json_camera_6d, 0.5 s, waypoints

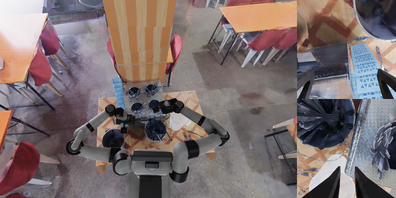R 113 101 1202, -20 52 83, -37 -82 43, 20. L -168 183 1194, -2 49 87, -100 -3 -1, 89. Camera 1398, 2 -50 -87
{"right": {"position": [0.113, 0.101, 1.202], "rotation": [-0.906, 0.227, -0.356, -0.375, -0.821, 0.430], "gripper": 0.020}, "left": {"position": [-0.168, 0.183, 1.194], "rotation": [-0.019, 0.872, -0.490, -1.000, -0.028, -0.010], "gripper": 0.089}}

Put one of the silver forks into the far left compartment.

{"right": {"position": [0.223, 0.245, 1.248], "rotation": [-0.646, 0.727, -0.234, -0.739, -0.518, 0.431], "gripper": 0.025}, "left": {"position": [-0.168, 0.183, 1.194], "rotation": [-0.019, 0.872, -0.490, -1.000, -0.028, -0.010], "gripper": 0.090}}
